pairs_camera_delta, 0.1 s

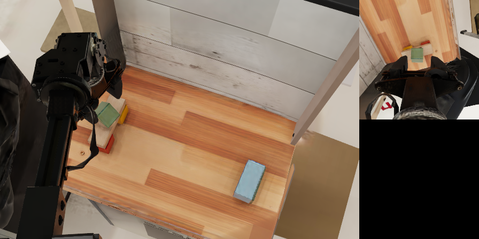R -113 -24 686, 1 36 93, -61 74 -28, 44. Camera 782, 0 -36 -93

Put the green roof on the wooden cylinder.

done
